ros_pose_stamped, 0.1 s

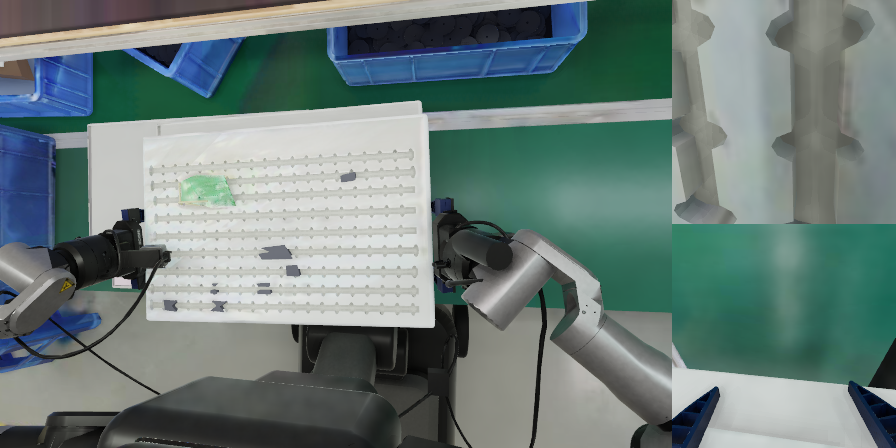R 266 -196 158, 13 33 -93, -99 -3 -15, 102. L 254 381 160, 15 -18 -97, -99 -3 -15, 102. Camera 300 -198 995, -1 22 -98, 0 -98 -22
right_pose: {position: {x: 0.2657, y: -0.1960, z: 0.1579}, orientation: {x: -0.714, y: 0.675, z: 0.068, w: 0.170}}
right_gripper: {position: 0.1022}
left_pose: {position: {x: 0.2537, y: 0.3805, z: 0.1604}, orientation: {x: 0.708, y: -0.697, z: 0.117, w: 0.010}}
left_gripper: {position: 0.1022}

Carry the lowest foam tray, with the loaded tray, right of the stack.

right_pose: {position: {x: 0.2636, y: -0.1939, z: 0.1647}, orientation: {x: -0.714, y: 0.670, z: 0.082, w: 0.186}}
left_pose: {position: {x: 0.2562, y: 0.3484, z: 0.1640}, orientation: {x: 0.703, y: -0.697, z: 0.138, w: 0.021}}
